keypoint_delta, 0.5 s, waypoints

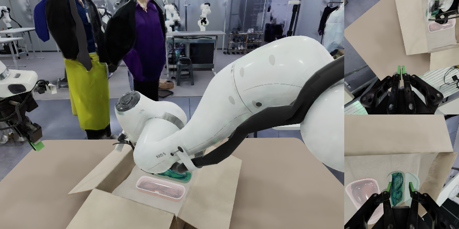R -56 515 658, 17 89 42, 34 -45 82, 55. L -376 342 523, 13 97 22, 86 0 -52, 7. Camera 565, -1 44 90, 100 2 0

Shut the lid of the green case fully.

R514437487481498503481507497 L553511527492502491504501493
